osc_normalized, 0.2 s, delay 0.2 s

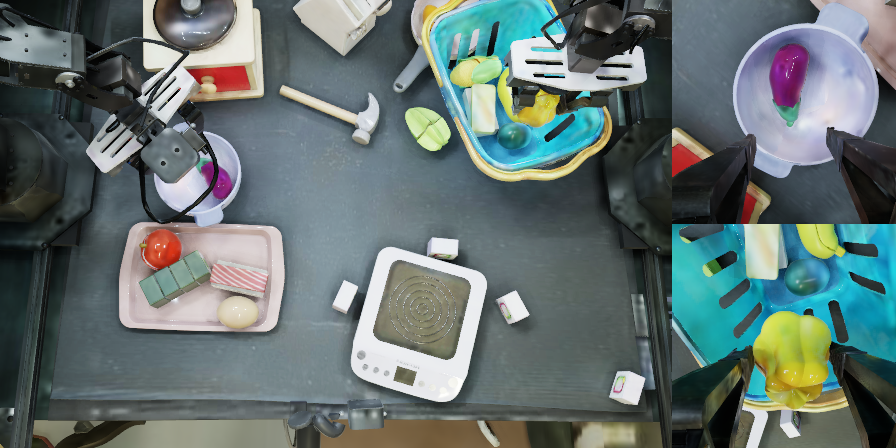R 58 -231 155, 3 9 -100, 0 -100 -9, 47. L 21 224 100, -6 -29 -95, -70 70 -17, 48. Camera -273 27 848, 25 -1 -97, 1 -100 1

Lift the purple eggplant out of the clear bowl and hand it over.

[0.000, -0.002, -0.002, 0.000, 0.000, 0.000, -0.34, -0.001, -0.002, -0.035, 0.009, -0.005, -0.006, -0.55]
